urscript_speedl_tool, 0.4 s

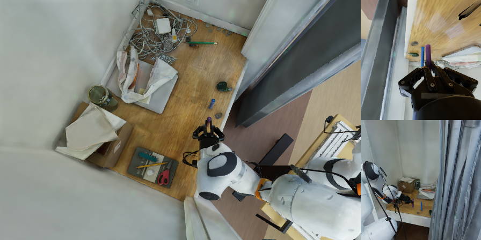R 122 984 181, 9 56 83, -100 5 7, 17. Camera 1102, 0 98 20, 100 0 0

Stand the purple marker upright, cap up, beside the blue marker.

speedl(in_tool([0.047, -0.001, 0.027, -0.03, -0.05, 0.01]), a=5)
rq_move(255)
